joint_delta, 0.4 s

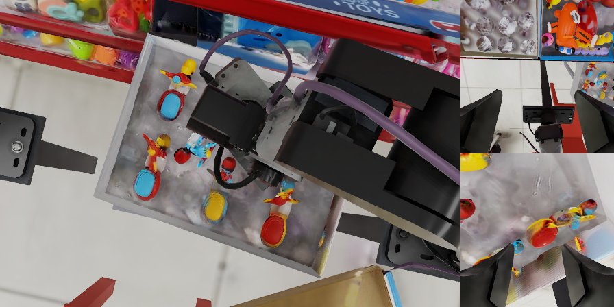R joints 75 128 42 -3 12 24, 80 -91 83, 21 -3 -98, 76 -62 18, 58. L joints 12 86 109 -87 5 9, 276 360 538, 45 1 -89, 3 -100 1, 87. Camera -5 5 948, 7 -2 -100, 22 -98 4

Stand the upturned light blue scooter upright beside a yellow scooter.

R526468504579430071499
